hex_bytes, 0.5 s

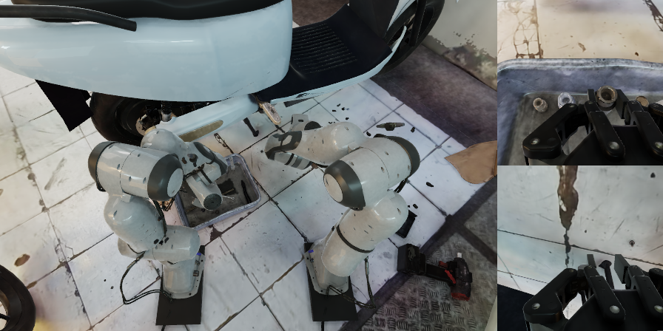R 168 1048 699, -14 87 48, -75 22 -62, 33. L -242 1153 557, -29 71 64, 91 0 41, 31. Camera 1208, -1 88 47, 100 1 0

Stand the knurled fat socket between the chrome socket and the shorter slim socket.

800800800800800800A137797FF88D800800800FFD
